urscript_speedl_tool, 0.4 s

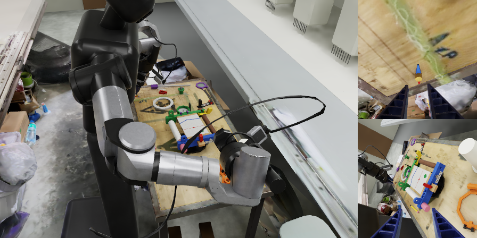R 134 643 715, -2 38 93, 55 78 -30, 39. L -217 872 1349, -23 97 5, -23 0 -97, 26. Camera 905, 0 62 79, 100 0 0

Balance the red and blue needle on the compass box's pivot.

speedl(in_tool([0.000, 0.000, 0.000, 0.00, 0.00, 0.00]), a=5) # right
rq_move(156) # right
speedl(in_tool([0.000, 0.001, 0.042, 0.00, 0.00, 0.00]), a=5) # left
rq_move(190) # left
